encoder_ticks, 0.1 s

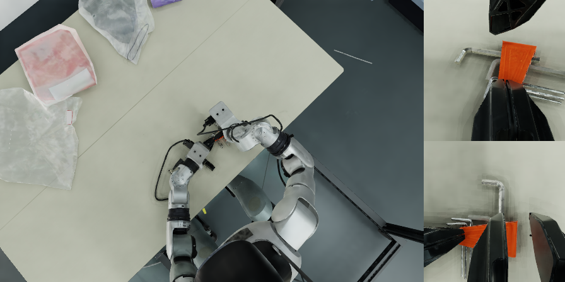R joints -27 -41 1 -10 106 73 -69, 290 -207 37, 49 -3 -87, -4 -100 2, 17. L joints -43 -1 -36 41 -4 -2 -38, 280 -153 12, 17 -93 -33, -98 -18 -1, 0. Camera 172 -70 900, 12 -9 -99, -67 -75 -1
1743,1577,2056,1930,3260,2875,1263,17,1559,2039,1636,2519,1998,2021,1621,0

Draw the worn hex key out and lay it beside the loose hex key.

1669,1596,2099,2019,3279,2863,1233,16,1553,2041,1635,2524,1995,2042,1613,0
